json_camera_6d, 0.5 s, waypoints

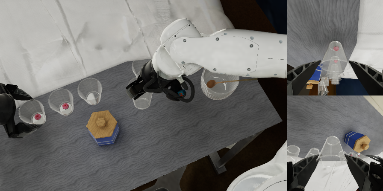R -9 -25 929, -38 31 87, -72 50 -49, 69. L -301 44 963, 52 9 85, -40 -85 34, 80. Camera 967, 0 -37 -93
{"right": {"position": [-0.009, -0.025, 0.929], "rotation": [0.586, 0.810, -0.038, -0.718, 0.497, -0.487], "gripper": 0.069}, "left": {"position": [-0.301, 0.044, 0.963], "rotation": [-0.750, 0.518, 0.411, -0.404, -0.851, 0.335], "gripper": 0.080}}

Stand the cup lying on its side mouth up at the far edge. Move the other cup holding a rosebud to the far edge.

{"right": {"position": [-0.060, -0.052, 0.955], "rotation": [0.746, 0.586, 0.317, -0.455, 0.795, -0.402], "gripper": 0.067}, "left": {"position": [-0.301, 0.044, 0.964], "rotation": [-0.751, 0.516, 0.411, -0.402, -0.852, 0.335], "gripper": 0.081}}
